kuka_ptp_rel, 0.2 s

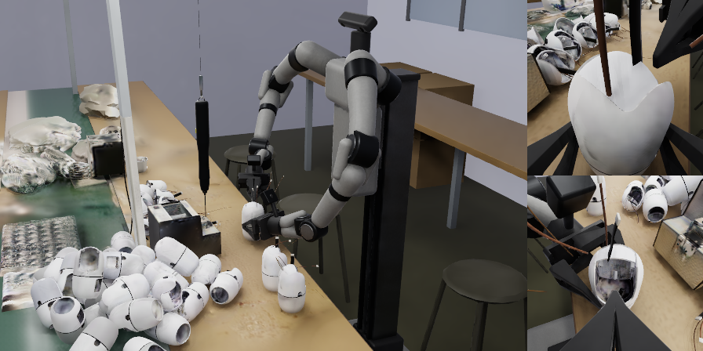R joints -27 64 -74 -113 27 -13 -11, 319 -28 107, 32 85 -41, 94 -35 1, 0. L joints -35 41 -94 -76 37 -45 -3, 337 19 52, 40 -89 -23, -91 -41 0, 70. Camera 930 1692 857, -33 -88 -34, -94 35 0

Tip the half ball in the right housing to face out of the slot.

R: PTP_REL {A1 -0.66, A2 0.70, A3 -0.30, A4 -0.72, A5 0.31, A6 0.82, A7 -0.12}
L: GRIP(61.3)
